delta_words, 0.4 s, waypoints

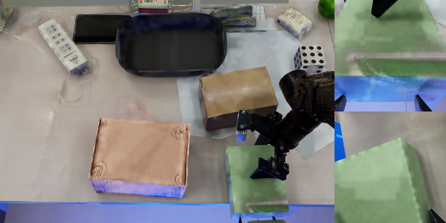R 165 794 270, -47 84 -26, 19 39 90, 88. L 153 821 145, -1 43 90, 100 -1 1, 67. Camera 851, -4 89 45, 100 4 0

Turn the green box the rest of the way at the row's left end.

R left 5 up 57 near 42 tipnear 11 cw 3 L left 16 up 63 away 30 tipaway 3 close 1
